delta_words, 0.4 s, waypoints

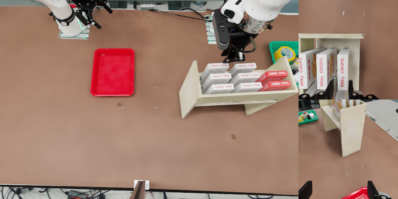R -176 606 554, 69 64 -35, -45 0 -89, 89. L 288 578 362, -1 100 -3, -6 3 100, 29. Camera 1045, 0 95 32, 100 -1 0

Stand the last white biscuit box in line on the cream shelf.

R right 0 open 1 L left 2 up 34 near 3 tipaway 0 close 1
